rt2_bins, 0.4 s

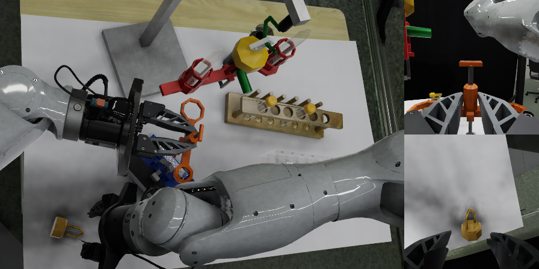R 196 71 77, 6 34 -94, -92 38 8, 48. L 312 -65 232, -24 -97 8, -97 24 0, 16. Camera 149 203 924, 22 -38 -90, -10 -93 37

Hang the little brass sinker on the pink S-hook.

0 130 132 126 129 122 133 97 128 128 128 128 128 128 255
